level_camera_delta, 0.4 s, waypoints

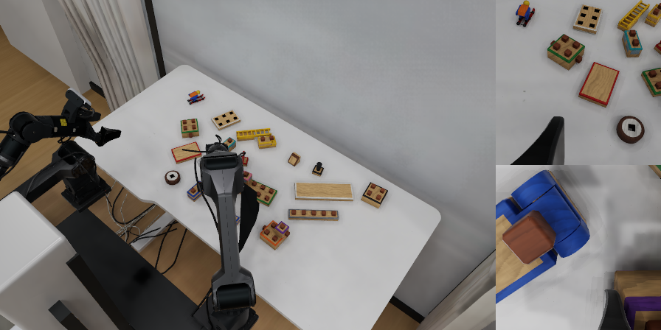R -88 1163 771, 0 100 0, 97 0 24, 42. L -401 881 826, 62 56 56, 71 -8 -70, 100. Camera 1182, 0 79 61, 100 0 0

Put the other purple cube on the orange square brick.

R501484501500500500458 L500500500
